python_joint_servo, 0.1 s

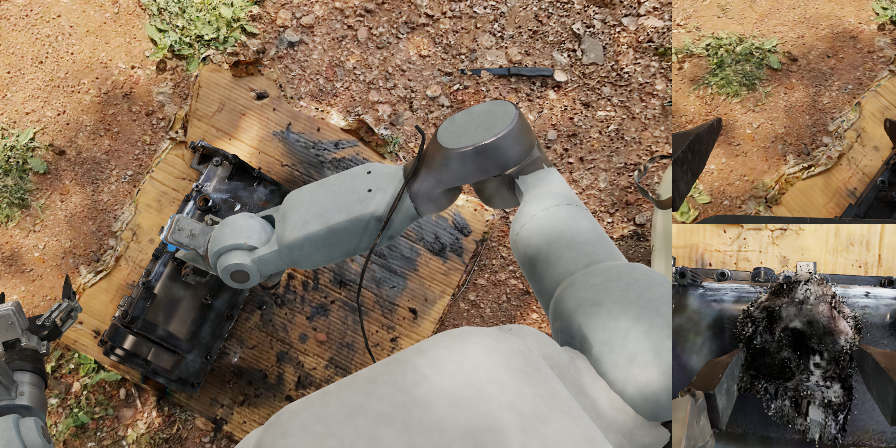R joints -16 81 -70 78 86 -31 39, 384 159 112, 29 31 -91, 71 -70 -1, 68. L joints 96 -59 -47 -103 -27 21 18, 408 387 234, 79 -15 -60, -16 -99 4, 101. Camera 124 9 1341, 16 -7 -98, -41 -91 0
right.servo_j([-0.276, 1.418, -1.215, 1.359, 1.505, -0.546, 0.674])
right.gripper.move(0.068)
left.servo_j([1.672, -1.035, -0.814, -1.792, -0.468, 0.374, 0.317])
left.gripper.move(0.101)

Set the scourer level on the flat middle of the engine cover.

right.servo_j([-0.258, 1.421, -1.247, 1.357, 1.529, -0.524, 0.674])
right.gripper.move(0.058)
